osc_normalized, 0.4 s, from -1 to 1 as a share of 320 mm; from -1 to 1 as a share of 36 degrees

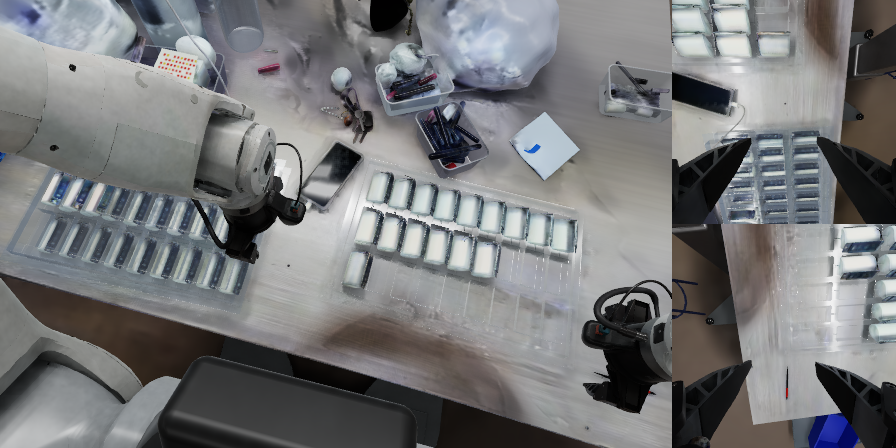R 226 -399 155, 0 0 -100, 99 -11 0, 79. L 297 162 179, 0 0 -100, -100 4 0, 79. Camera 89 -17 815, 36 9 -93, 24 -97 0

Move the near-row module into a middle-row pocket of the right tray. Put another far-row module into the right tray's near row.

[0.000, 0.000, 0.000, 0.000, 0.000, 0.000, -1.00, 0.037, 0.010, -0.014, -0.025, 0.000, 0.026, -1.00]
